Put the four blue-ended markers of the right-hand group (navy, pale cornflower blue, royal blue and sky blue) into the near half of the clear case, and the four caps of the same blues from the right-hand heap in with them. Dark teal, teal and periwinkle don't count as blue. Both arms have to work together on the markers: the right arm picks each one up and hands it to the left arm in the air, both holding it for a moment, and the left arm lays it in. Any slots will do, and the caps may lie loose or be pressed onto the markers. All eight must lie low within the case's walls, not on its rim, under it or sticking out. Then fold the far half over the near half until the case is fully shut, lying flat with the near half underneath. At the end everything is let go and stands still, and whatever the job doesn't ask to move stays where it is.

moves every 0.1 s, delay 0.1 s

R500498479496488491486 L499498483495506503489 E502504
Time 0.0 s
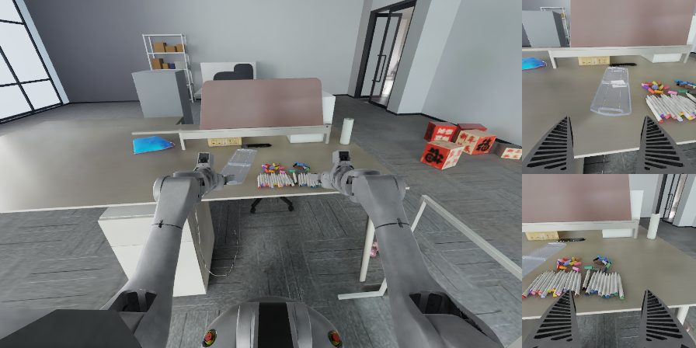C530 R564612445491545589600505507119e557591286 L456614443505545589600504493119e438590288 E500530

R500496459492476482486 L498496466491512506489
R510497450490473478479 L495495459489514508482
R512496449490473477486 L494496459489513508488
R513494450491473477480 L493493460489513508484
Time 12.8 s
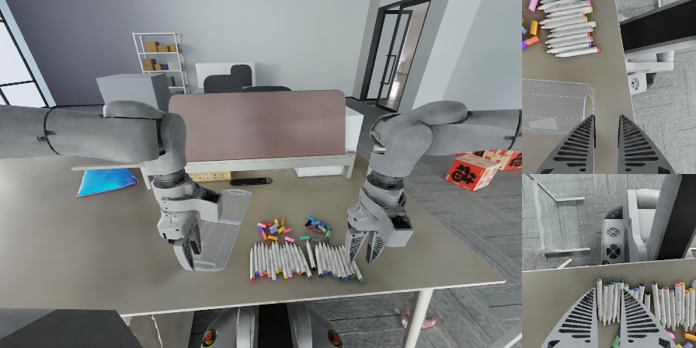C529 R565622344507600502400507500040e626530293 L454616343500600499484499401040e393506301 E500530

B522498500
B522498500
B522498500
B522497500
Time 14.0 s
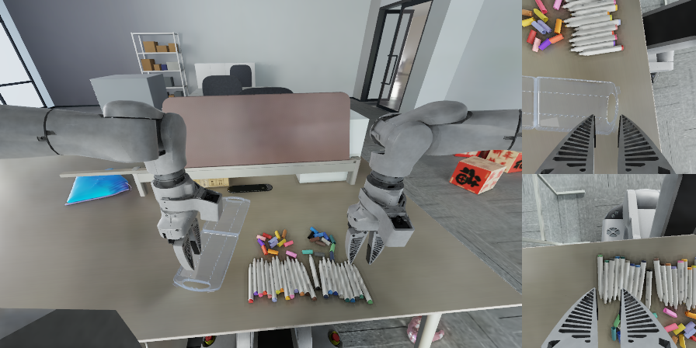C530 R564624347507600502400507500040e626531296 L454617346500600499485499401040e392507303 E500530

B522497500
B522497500
B522497500
B522497500
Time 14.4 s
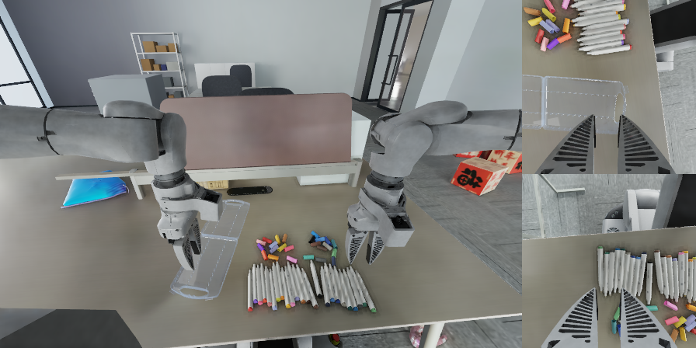C530 R566625345507600502400507500040e628532294 L456618343500600499485499401040e395508301 E500530

B522497500
B522498500
B522498500
B522498500
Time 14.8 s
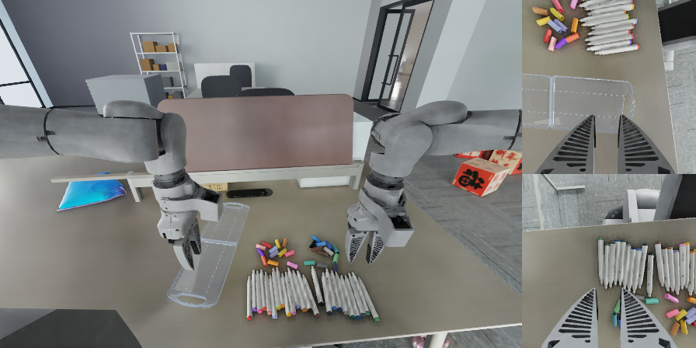C530 R565621344507600502400507499040e627528294 L454614342500600499486499401040e393504300 E500530

B522498500
B522497500
B522497500
B517497500
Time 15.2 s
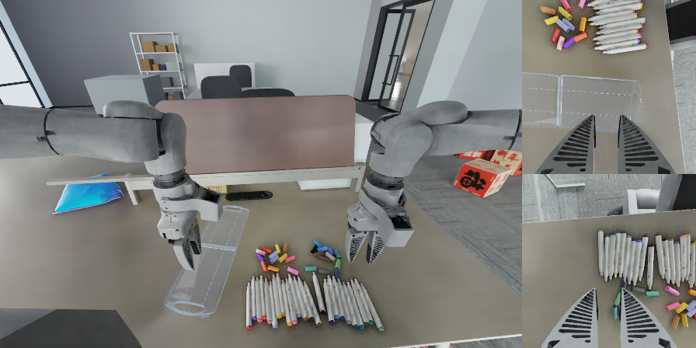C530 R565627342507600501400507501040e626534291 L454621342500600499484499401040e392510300 E500530

B512498500
B507498500
hold
hold
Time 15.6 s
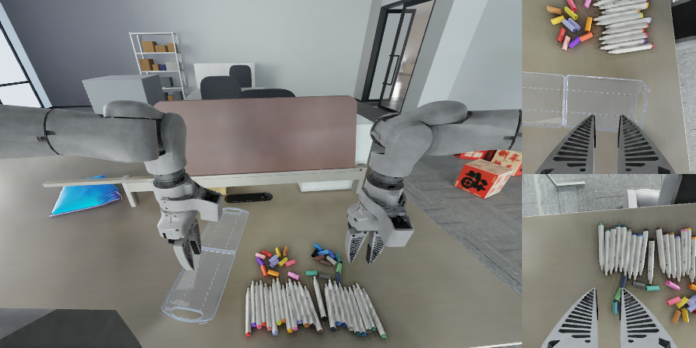C531 R565622340507600502400507500040e626530289 L454616339500600499485499401040e393506296 E500530

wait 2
R484504477499502500505
R469509454499504501505
R464509447500504501500
R466511446500504500500
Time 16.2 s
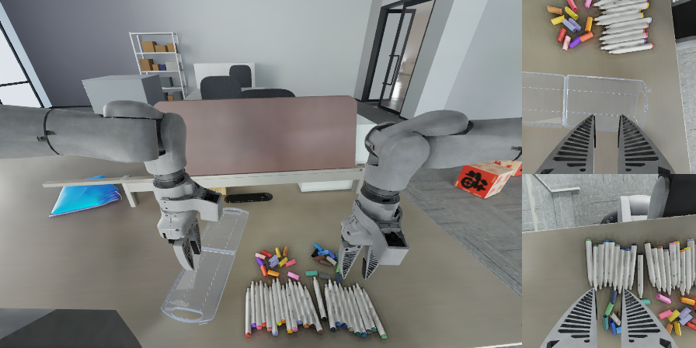C531 R556625328506600500400506503044e627530288 L454616338500600499485499401040e393506296 E500530

R468512451501504500500
R469513455501504500500
R479523468e491502514
R489530482e492502513
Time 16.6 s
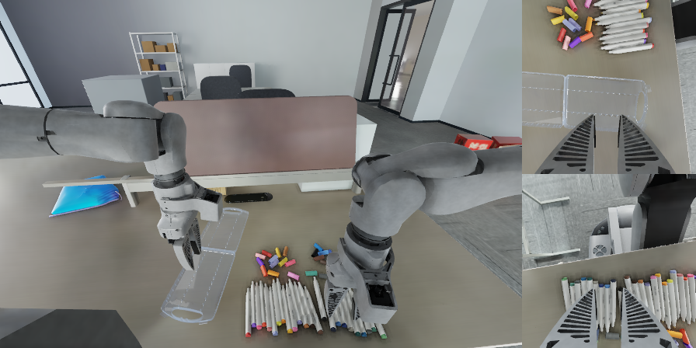C531 R543633306507600499401507510044e626532290 L454616338500600499485499401040e393506296 E500530

R494518497
R497507501
R499503501
Re499492503
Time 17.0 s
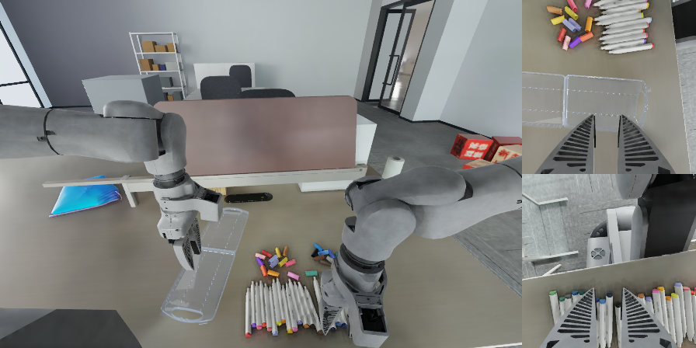C531 R542637306507600500401507509044e624532292 L454616338500600499485499401040e393506296 E500530

Re499492503
R499498505
hold
hold
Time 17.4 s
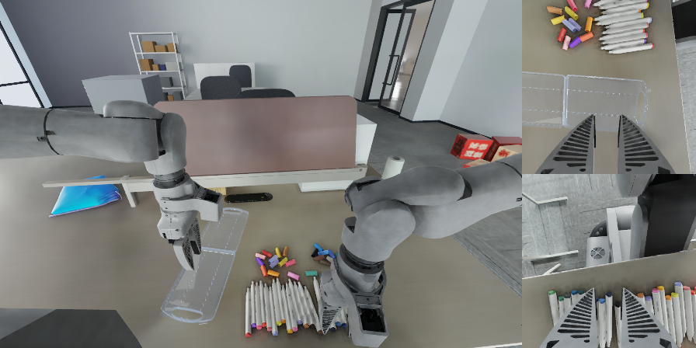C531 R542637306506600501401506509044e624530293 L454616338500600499485499401040e393506296 E500530

hold
hold
hold
hold
hold
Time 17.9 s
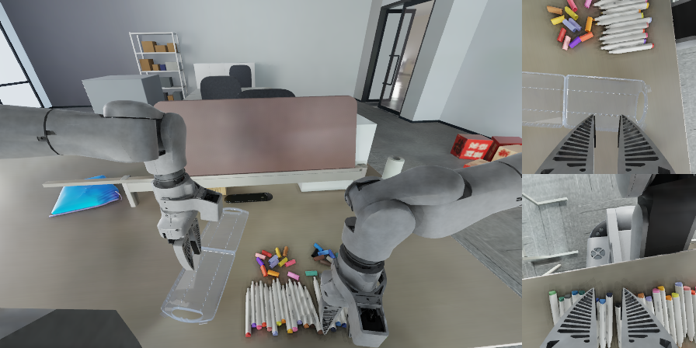C531 R542638306507600500401506509044e624530293 L454616338500600499485499401040e393506296 E500530

R499501499500500500474
R498503500500501500474
R499504502500501500491
R500504504e495484509
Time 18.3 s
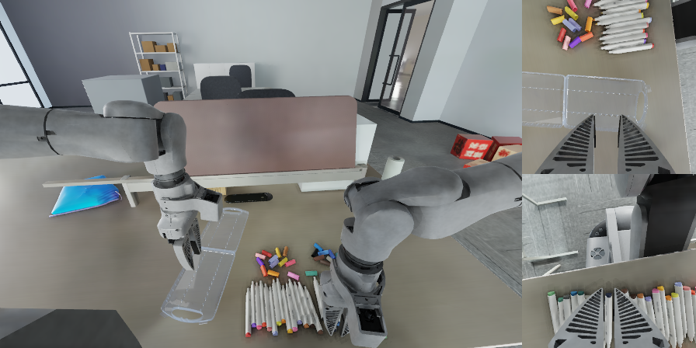C531 R542638306507600500401507510017e623529294 L454616338500600499485499401040e393506296 E500530

R500505504e494480511
R499501512
R500502506
R500505503
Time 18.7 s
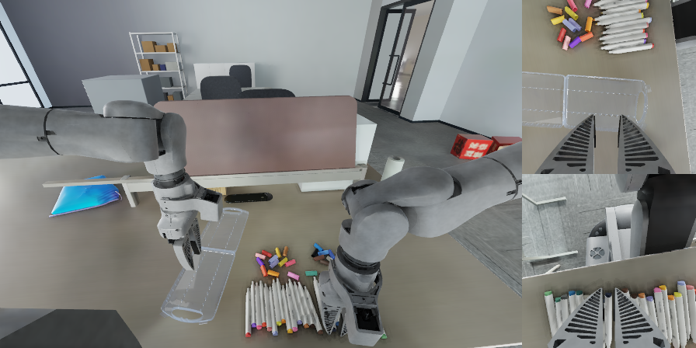C531 R542640307507600500401507510017e622525297 L454616338500600499485499401040e393506296 E500530

R500506502e495487508
R500505501e494484509
R500499507
R500500504
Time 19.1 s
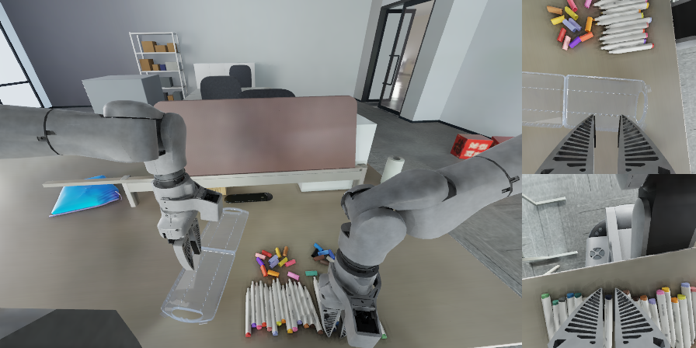C531 R542642307506600500401506510017e620522299 L454616338500600499485499401040e393506296 E500530

R500501501500500500490
R500501500500500500490e498494503
Re498494503
hold
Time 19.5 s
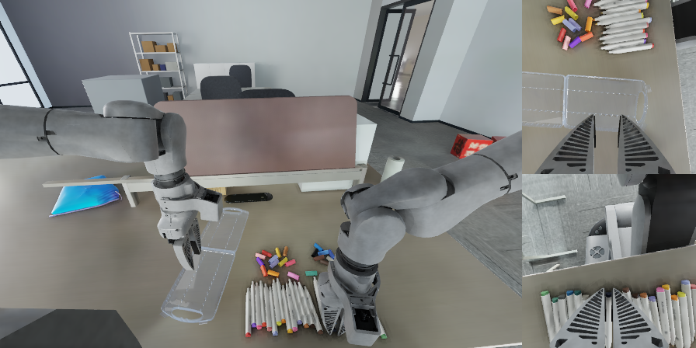C531 R542642308506600500401506510010e620521299 L454616338500600499485499401040e393506296 E500530

hold
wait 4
R500494499 L513499504505511495494
R500489499 L526497508510522490494
R497474503 L531496509511527488500
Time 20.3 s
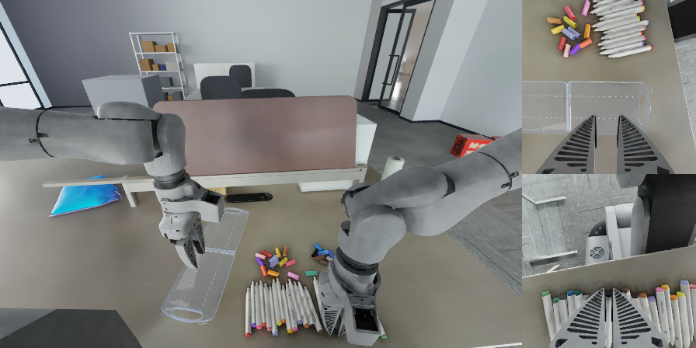C531 R542641308506600500401506511010e620519299 L458616340505600503474505404036e391506293 E500530

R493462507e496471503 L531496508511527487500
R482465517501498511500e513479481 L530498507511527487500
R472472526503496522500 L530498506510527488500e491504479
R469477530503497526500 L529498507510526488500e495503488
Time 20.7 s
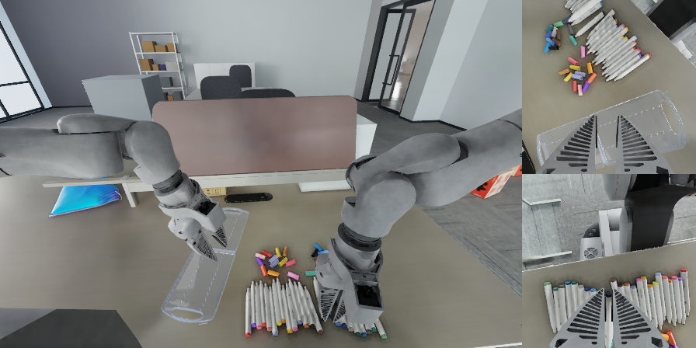C531 R534628312491600500401491508004e623514293 L474615343530595513438529427034e384509282 E500530

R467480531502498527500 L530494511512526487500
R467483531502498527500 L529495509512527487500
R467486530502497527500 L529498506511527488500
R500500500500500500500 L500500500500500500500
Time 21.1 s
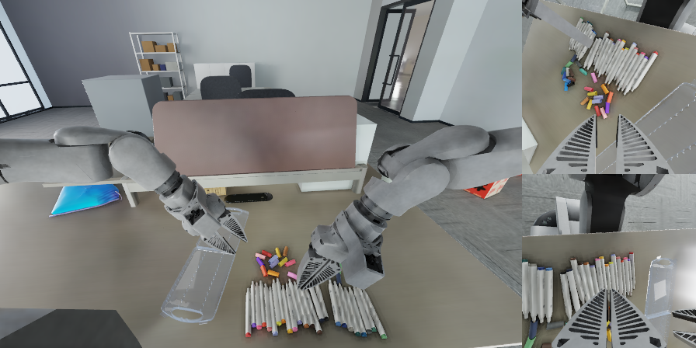C531 R517619326452588503412452503004e630520282 L487612349552585513424552462034e384511281 E500530

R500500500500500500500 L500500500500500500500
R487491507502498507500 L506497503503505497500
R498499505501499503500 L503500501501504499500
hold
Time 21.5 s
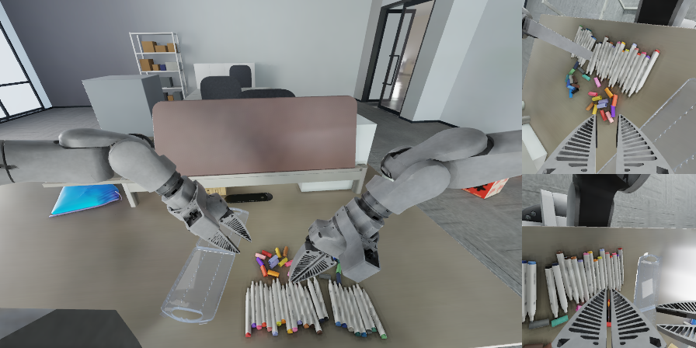C531 R517619325452588502412452503004e630521281 L487612348552585513424552462034e384511282 E500530

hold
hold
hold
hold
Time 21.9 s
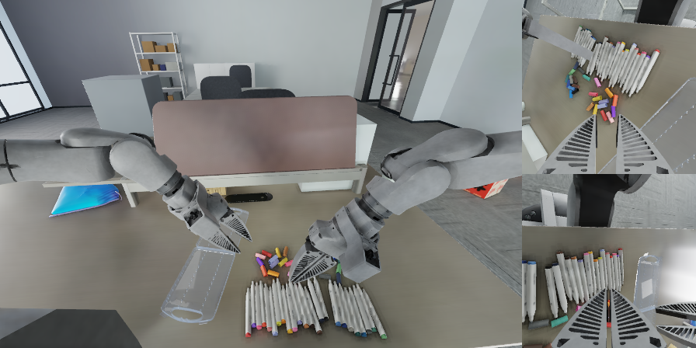C531 R517619326452588502412452503004e630521281 L487612349552585513424552462034e384511283 E500530

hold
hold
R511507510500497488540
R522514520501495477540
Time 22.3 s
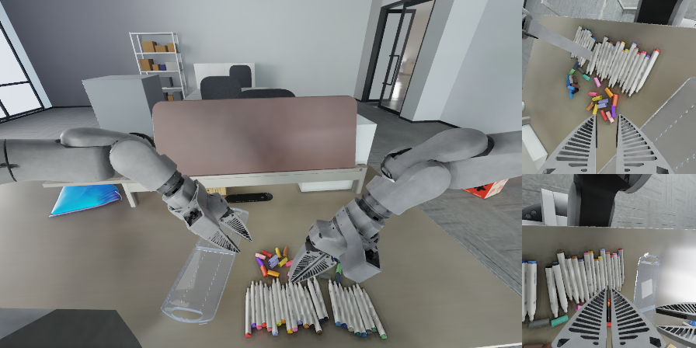C531 R519620327457590501410457502023e627518287 L487612349552585512424552462034e384511283 E500530

R524516525502493472522
R524517523502492472505
R521519520502493474500
R518521517501494476500
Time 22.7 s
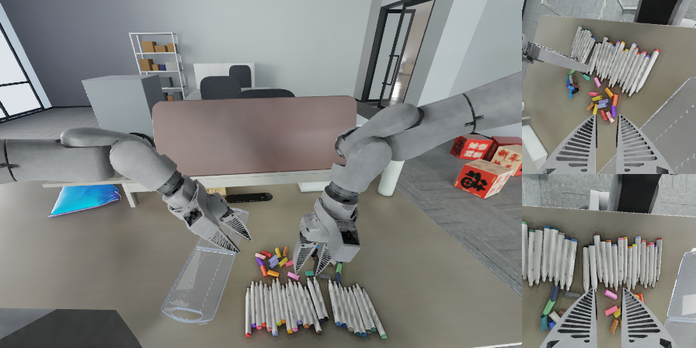C531 R531627337494600502400495492044e613510305 L487612349552585513424552462034e384511283 E500530

R511526510500496486500
R503530503500499496500
R503522499e499516503
R502511498e501511501
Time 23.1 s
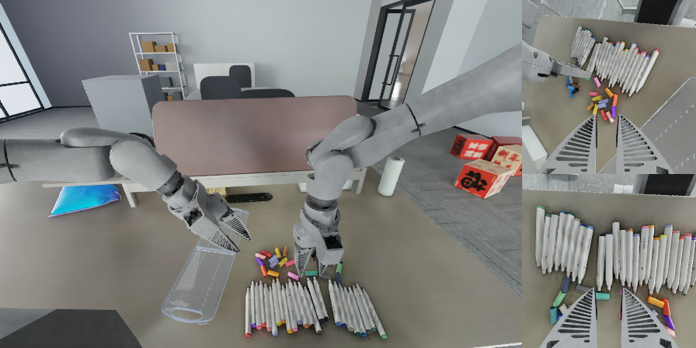C531 R533637339506600502401506489044e603511314 L487612349552585513424552462034e384511283 E500530

R501504500
R501501501
R502500501
R502500501
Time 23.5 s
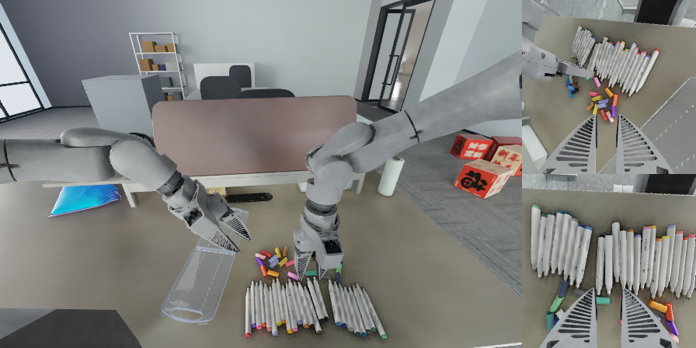C531 R533638339506600502401506489044e604513314 L487612349552585513424552462034e384511283 E500530

hold
hold
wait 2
R500501500500499500474
R499502500500499500474
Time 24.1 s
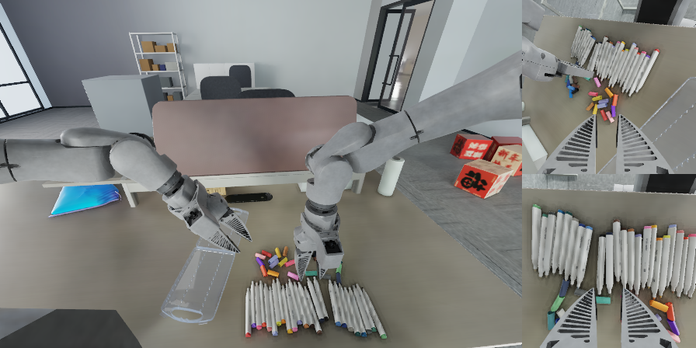C531 R534638340506600502401507489028e604513314 L487612349552585513424552462034e384511283 E500530

R498504498499499500490
R499505498
R499506497
R499507496
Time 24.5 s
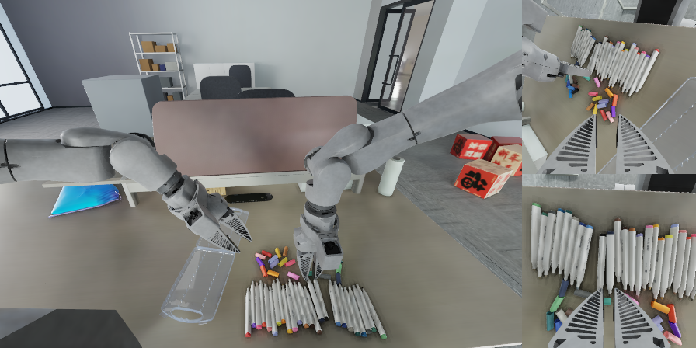C531 R534639339507600502401507488017e603514314 L487612349551585513424552462034e384511283 E500530

R499507495
R499506495
R499505494
R500504493
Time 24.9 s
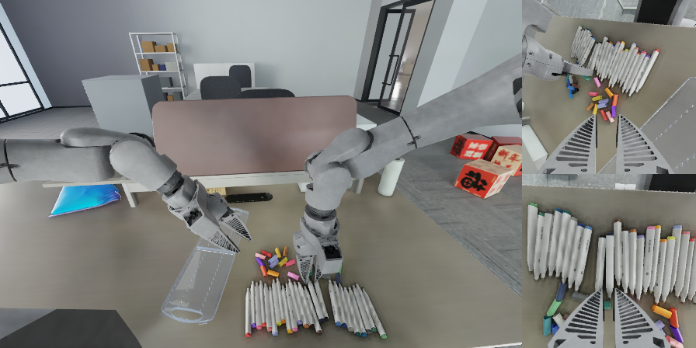C531 R534641338507600502401507488017e603515314 L487612349551585513424552462034e384511283 E500530

R500502495
R500502497
R500502499500500500491
R499501499500500500491
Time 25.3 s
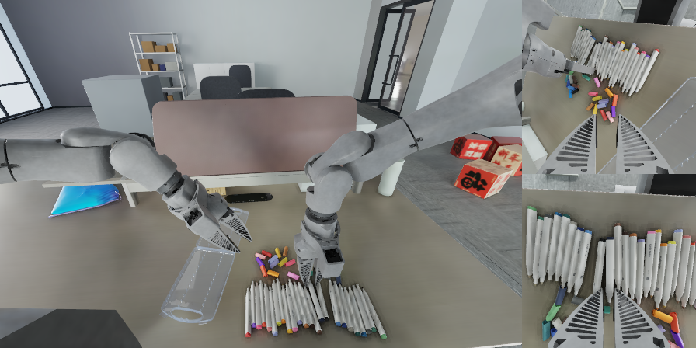C531 R534641337507600502401507488014e604515314 L487612349551585513424552462034e384511283 E500530

R499501498
R500501498
hold
hold
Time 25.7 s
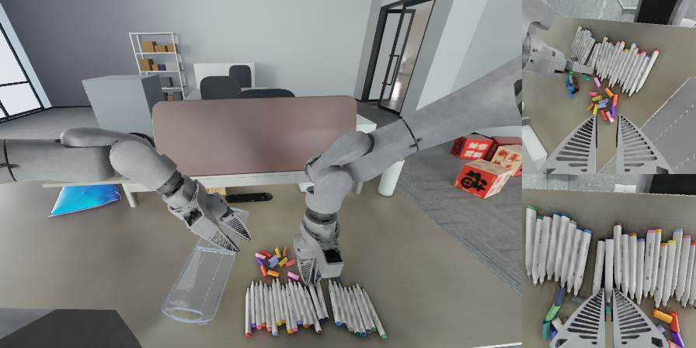C531 R534641337507600502401507488011e604514314 L487612349551585513424552462034e385511284 E500530

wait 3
R500495499 L514499495505512494500
R500489499 L529498491510525488500
R497474501 L535499486511531487500
R494462503 L535499484511531487500
R487465509500501512500 L522500488505518492500
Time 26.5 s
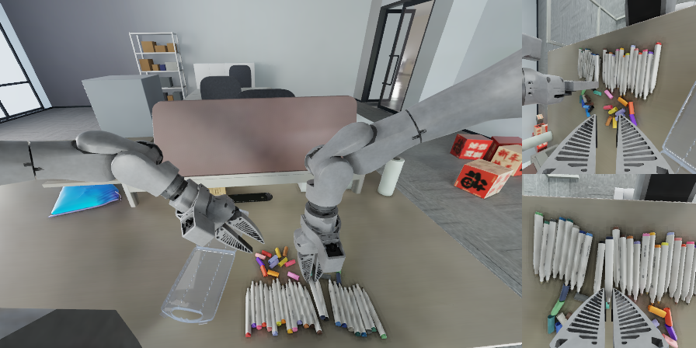C531 R533633337507600501401507488011e607512311 L500610346569573503427568504034e387513289 E500530

R480472513499503522500 L508502492499505498500
R478477515499505526500 L502500499
R477479517499505528500
R477483516498505528500
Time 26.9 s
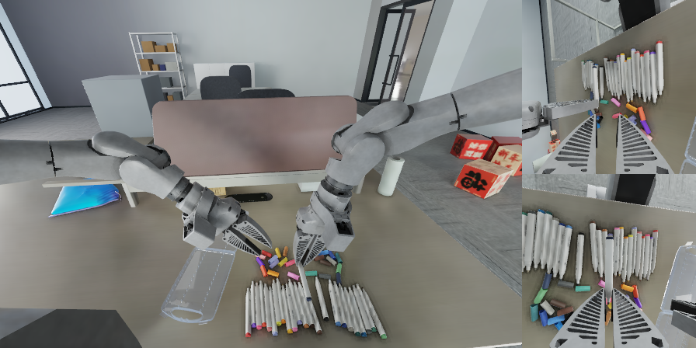C531 R522623342471596501404472492011e616514303 L501611345570572499428569507034e390514293 E500530

R477485516497505527500
R477488515497505527500
R479490513498504526500e509533486
R485500506498503515500 L508507499
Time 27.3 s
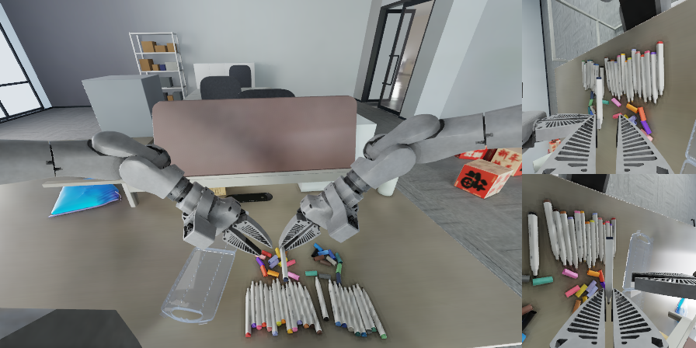C531 R511615350437577503423437497010e622523296 L502611344570572499429570507034e390515294 E500530

R490511499497502504500 L516515499
R493505501 L517518500
R496499502 L514516499
R498498502 L509511500
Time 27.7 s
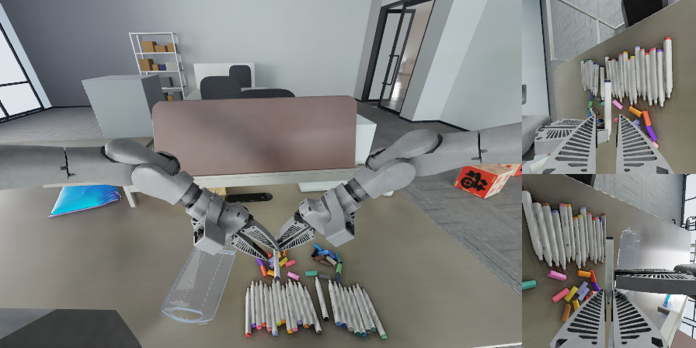C531 R509619349435576502424435500010e622528295 L507616344570571499429570507034e392516297 E500530

R498498502 L505507500
R498497502 L502504501501500500466
R498498501 L500502501501500500466
L500501501500500500488
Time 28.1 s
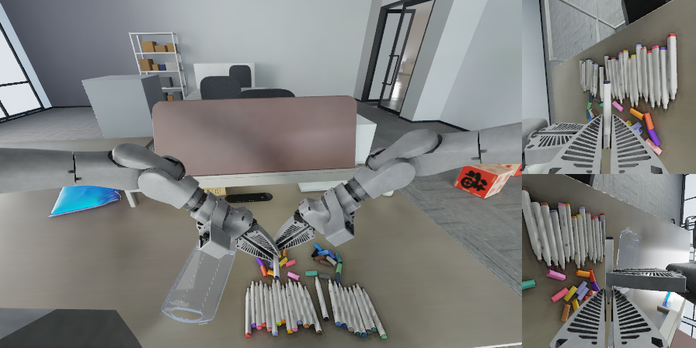C531 R508618349434575502425434500010e622528295 L508617344570572499429570507011e393517298 E500530

L501501500500500500490
L501501500500500500490
L500501500500500500490
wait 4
R499499500500500500535
R499499500500500500535
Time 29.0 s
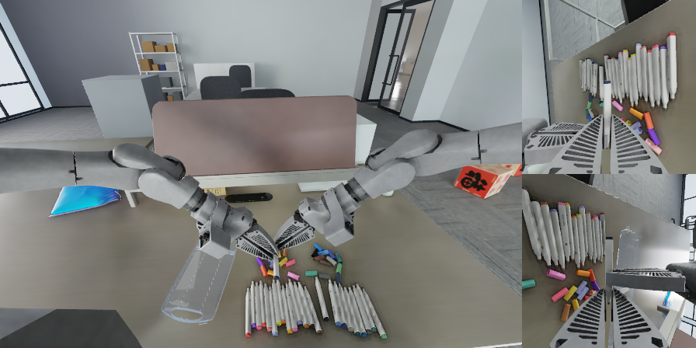C531 R508618350434575502425434500025e622528296 L508618344570572499429570507011e393517298 E500530

R501501500500499500520
hold
R502502499
R502502499
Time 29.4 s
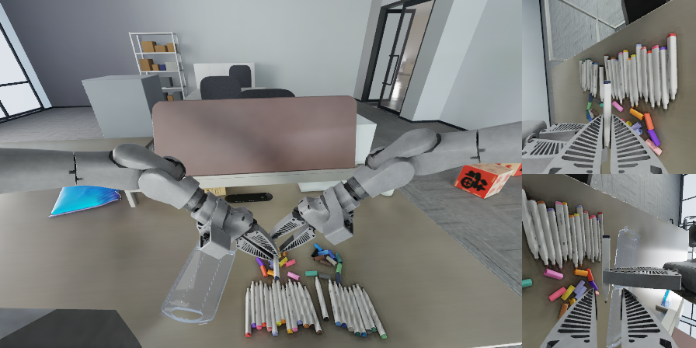C531 R508618350434575502425434500044e622528296 L509618344570572499429570507011e393517298 E500530

R502502499
R513495494 L488494502
R525489490 L476488504
R535495479500501490500 L467492508495487506490
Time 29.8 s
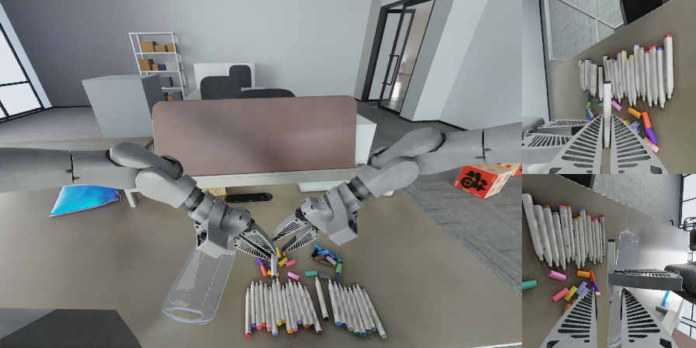C531 R512616347434575501425434500044e625527292 L504616345570572498428570507011e391516295 E500530

R540504469500502482500 L465498512490473512490
R538503466501502480500 L463502514488469515492
R540505464501502479500 L462503515488469515494
R540507462500502480500 L462505515488469515492
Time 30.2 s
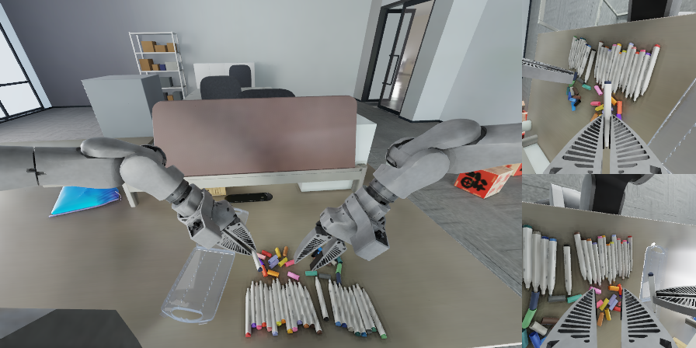C531 R531621332460591501409460501044e630524281 L489618350552585511422552465010e387513289 E500530

R539509460500502480500 L463507514488468515491
R538511460500502479500 L463508513488469515491
R537512459500502479500 L465509511487470515491
R535515461500502480500 L466509512487469515491
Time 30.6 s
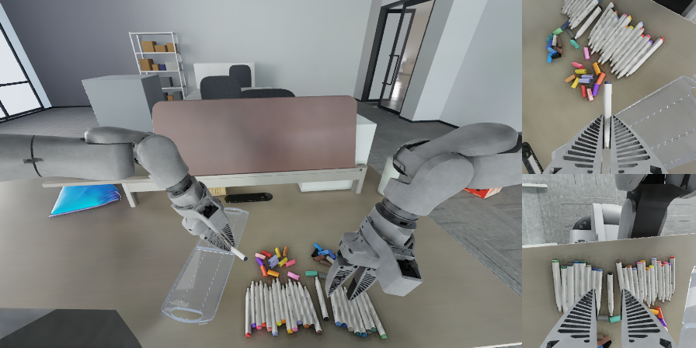C531 R549626314490600501401490503044e633525274 L472622354526596512439525425010e390510293 E500530

R533517464500502481500 L467509513488469515491
R521524474499501489500 L470512512488471514491
R510529485e500497500 L473514510489473513491
R504520492e500491501 L484522506493485507491
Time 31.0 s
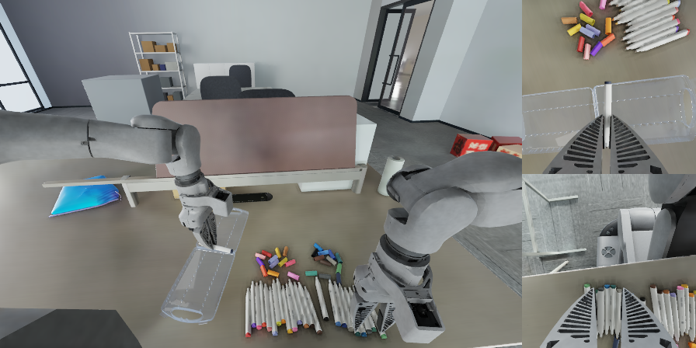C531 R558636302507600499400507505044e633526274 L458627360502600501475502403010e400509305 E500530

R501505506 L494529502498497502491e512506511
R500501506 L499522498e506502505
R501501502 L502507500
Re499487504 L503501500
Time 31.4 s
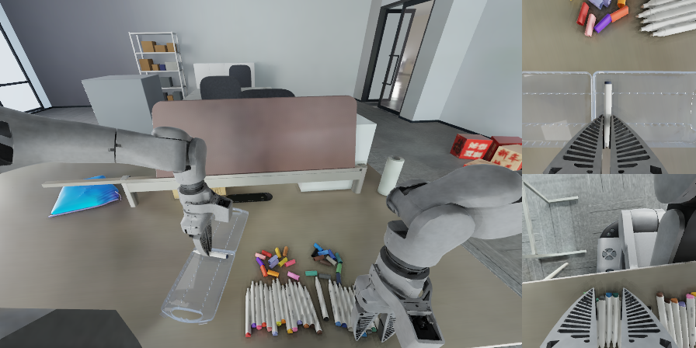C531 R559637303507600501400507505044e633524275 L455635360499600500478500402010e405510310 E500530

Re499487504 L502501497
R500497507 L503501497
L503501497
R501501498 L502500497
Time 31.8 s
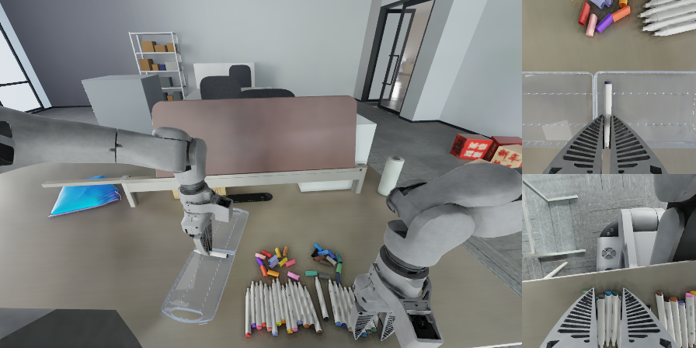C531 R558638304507600501400507504044e632522276 L456635361499600500478500402010e405510310 E500530

L502500497
L502500498
hold
hold
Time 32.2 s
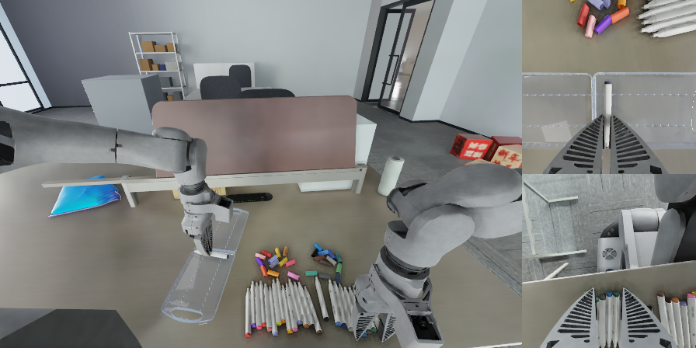C531 R559638303507600501400507505044e632521276 L456635360500600500478500402010e405510310 E500530

hold
hold
R499502497500500501474 L500502499
R499505494500500500474 L501505498
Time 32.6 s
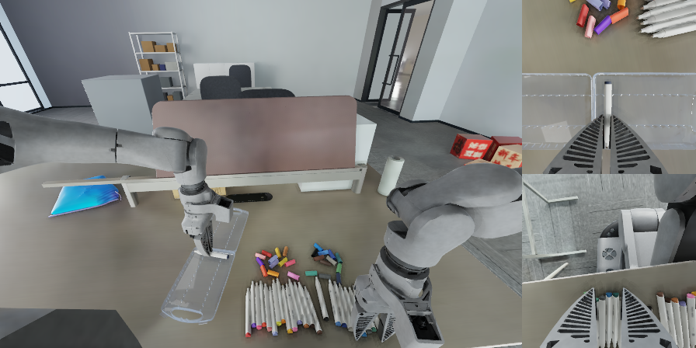C531 R559638303507600500400507505036e632521276 L456635360500600499478499403010e405510310 E500530

R499504497501499500491e498490506 L500504499
R499505498e497487509 L500505499
R500504506 L500506500
R501506503 L499506500e504496503
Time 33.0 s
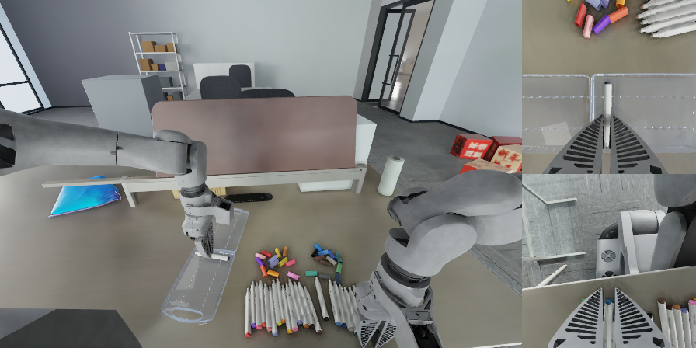C531 R558640302507600501400506505017e632519278 L457637360500600499477499403010e405511310 E500530

R501507501 L499505501e504495503
R500505504e497494509 L500500505501499500514
R500503508e496493510 L499501503500499500507
R502501509 L499500502500499500505
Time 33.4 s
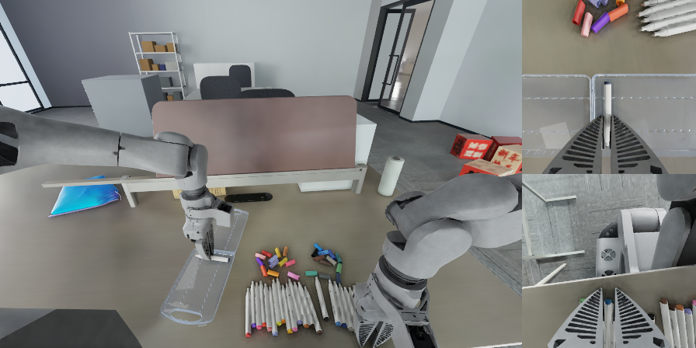C531 R558642303507600501400507505017e631518280 L456639360500600499478499402017e406510311 E500530

R501500509 L499499500
R499499505 L500496500
R499499502 L499493501
R499500499499500500491 L499491501
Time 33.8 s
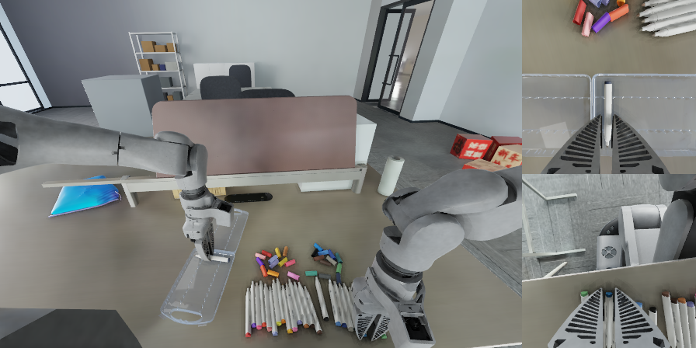C531 R559642306507600501400507505017e630517282 L456638359500600499478499402017e406510311 E500530

R499500499499500500491 L499492501e502490500
L499493501e503490500
L500492505
L500492503
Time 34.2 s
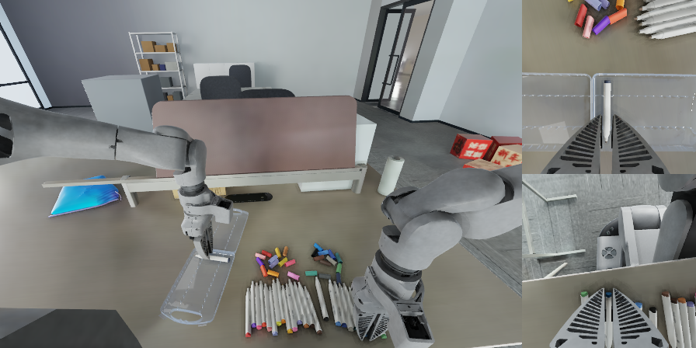C531 R559642305507600500400507506010e630517282 L456635360500600499479499402017e406507310 E500530

L500494500
L499497499
L498499499
L498499499
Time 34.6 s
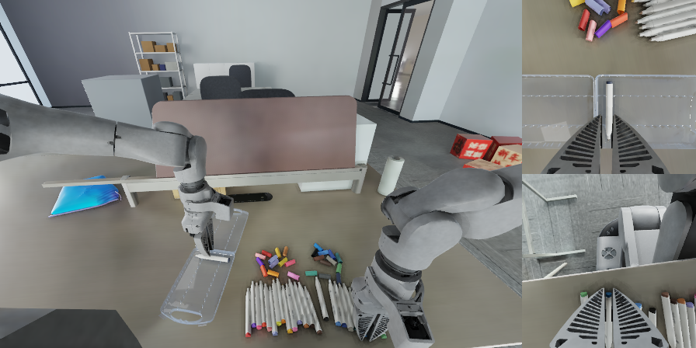C531 R558642305507600500400507505010e630517282 L457634360501600499478499402017e406505310 E500530

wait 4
R500494500 L504485499500500500517
R500488500 L509469498500500500517
R495474504 L520469500506513494509
R489462507 L528476500512526488500
